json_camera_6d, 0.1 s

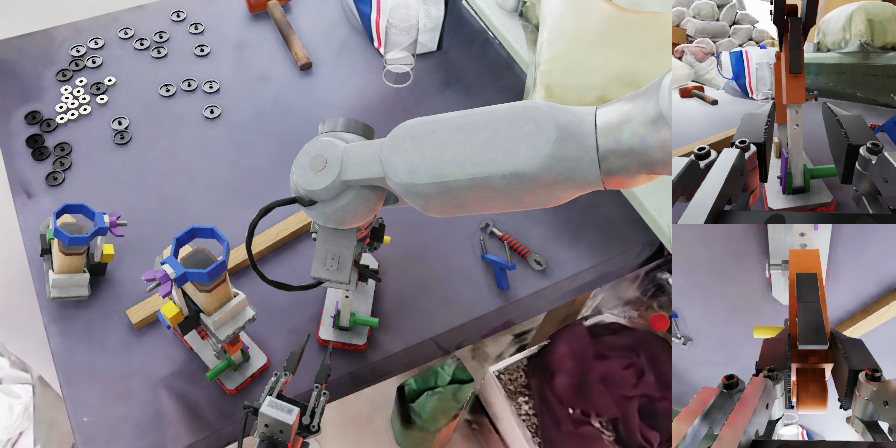R 21 33 981, 6 25 97, -98 -14 9, 23. L -26 167 954, 37 -86 36, 93 31 -19, 33. Camera 1030, 0 -55 -84
{"right": {"position": [0.021, 0.033, 0.981], "rotation": [-0.164, 0.957, -0.241, -0.985, -0.144, 0.095], "gripper": 0.023}, "left": {"position": [-0.026, 0.167, 0.954], "rotation": [-0.053, -0.409, -0.911, 0.929, 0.313, -0.195], "gripper": 0.033}}

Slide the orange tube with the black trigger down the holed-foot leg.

{"right": {"position": [0.020, 0.040, 0.987], "rotation": [-0.160, 0.957, -0.242, -0.985, -0.141, 0.096], "gripper": 0.010}, "left": {"position": [-0.025, 0.167, 0.954], "rotation": [-0.054, -0.408, -0.911, 0.930, 0.313, -0.195], "gripper": 0.033}}
